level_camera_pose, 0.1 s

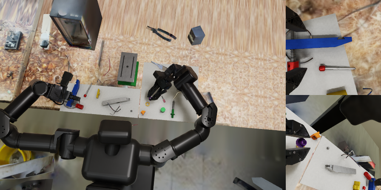R 53 1352 374, -57 64 -51, -47 25 84, 23. L -452 1386 388, 5 99 16, 94 1 -35, 82. Camera 1445, 0 96 28, 100 0 0
R513838343443564449453525584023 L387847347505599516594501465082

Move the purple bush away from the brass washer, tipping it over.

R514837345449568447452529583000 L390845348509597523592501462084
